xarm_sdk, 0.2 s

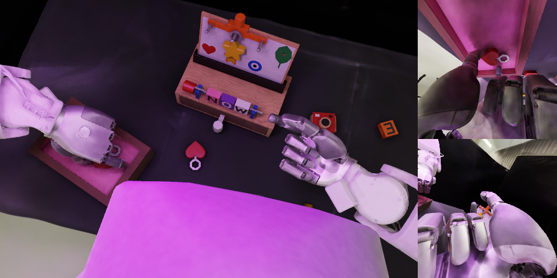R 399 -51 211, 16 81 57, -16 -55 82, 23, tips -47 -79 198, -44 -109 196, -26 -77 97, -6 -78 92, 12 -86 82. L 298 274 61, 0 0 -100, 17 -98 0, 52, tips -52 66 197, -50 131 198, -27 81 94, -5 83 90, 13 89 80. Camera 174 24 794, 27 6 -96, 21 -98 0
right.set_servo_cartesian([399.0, -51.2, 210.6, 55.5, 2.2, 167.3])
right.set_gripper_position(208)
right.move_thumb(-46.8, -79.3, 197.5)
right.move_index(-43.7, -109.2, 195.9)
right.move_middle(-26.2, -77.0, 96.6)
right.move_ring(-6.3, -78.4, 91.7)
right.move_little(12.2, -85.6, 82.5)
left.set_servo_cartesian([297.9, 274.4, 60.6, -179.8, -0.3, 10.0])
left.set_gripper_position(459)
left.move_thumb(-52.5, 66.1, 197.1)
left.move_index(-50.4, 130.8, 197.6)
left.move_middle(-27.1, 80.9, 94.5)
left.move_ring(-5.3, 82.9, 90.2)
left.move_little(12.6, 89.0, 79.6)

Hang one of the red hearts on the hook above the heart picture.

right.set_servo_cartesian([399.1, -51.3, 210.6, 55.5, 2.2, 167.3])
right.set_gripper_position(220)
right.move_thumb(-46.7, -79.4, 197.5)
right.move_index(-43.5, -108.6, 195.7)
left.set_servo_cartesian([297.9, 274.5, 57.6, -179.9, -0.3, 9.8])
left.set_gripper_position(473)
left.move_thumb(-52.4, 66.4, 197.1)
left.move_index(-50.3, 130.4, 197.5)
left.move_middle(-27.1, 80.9, 94.4)
